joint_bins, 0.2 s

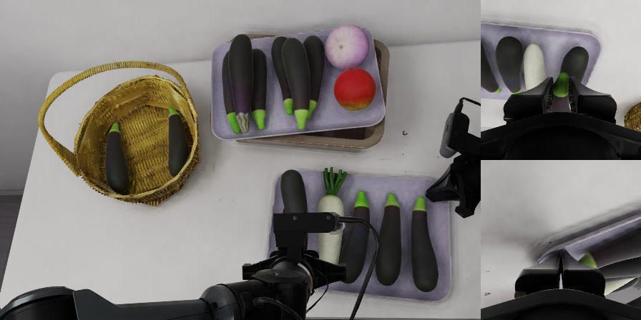R joints -4 121 -59 52 51 -111, 322 -185 18, -5 61 -79, -90 31 30, 0. L joints -66 95 -45 37 37 -97, 188 47 94, 43 -4 -90, 2 100 -3, 18. Camera 0 3 863, 42 16 -89, 3 -99 -17

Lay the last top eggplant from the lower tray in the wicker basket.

128 128 128 128 128 128 0 150 97 136 115 147 156 0
